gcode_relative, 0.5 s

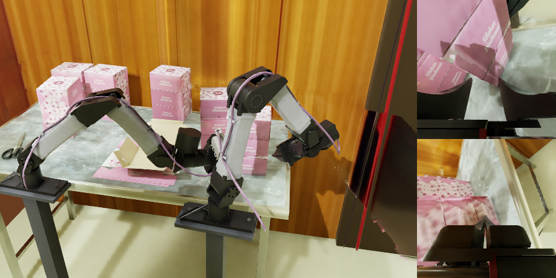R 308 -437 69, 75 42 -51, -24 -55 -80, 0. L 252 -273 50, 69 -70 -21, -69 -53 -50, 64. Camera -822 -501 760, 84 23 -50, 26 -97 0

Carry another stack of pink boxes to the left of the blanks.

T1 G91 G1 X2.1 Y4.5 Z-5.2 A0.0 B0.8 C0.9 S0.2
T2 G91 G1 X8.9 Y-2.3 Z-4.5 A0.0 B0.0 C0.0 S63.6
